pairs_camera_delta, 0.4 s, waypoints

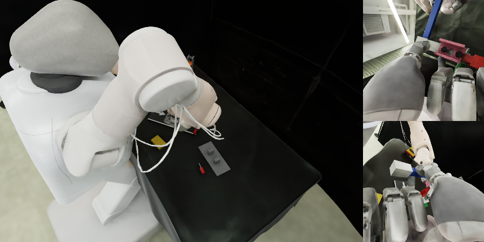R -59 -70 898, -78 -42 46, -4 -71 -71, 11, tips -41 -87 195, -39 -105 194, -22 -78 97, -3 -80 91, 16 -85 80. L -22 -158 1019, 27 44 -86, 82 36 45, 33, tips -45 76 196, -43 118 197, -25 78 97, -3 80 93, 15 86 83. Camera 950, -1 -61 -79

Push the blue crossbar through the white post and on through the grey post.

R: position x=+5 y=-8 z=+6 rotation rx=+0.0 ry=+0.2 rz=+0.1 grip=-11 thumb thumb_x=+0 thumb_y=+0 thumb_z=+0 | L: position x=+0 y=+0 z=+0 grip=+2 thumb thumb_x=+0 thumb_y=+0 thumb_z=+0 index index_x=+0 index_y=+0 index_z=+0 middle middle_x=+0 middle_y=+0 middle_z=+0
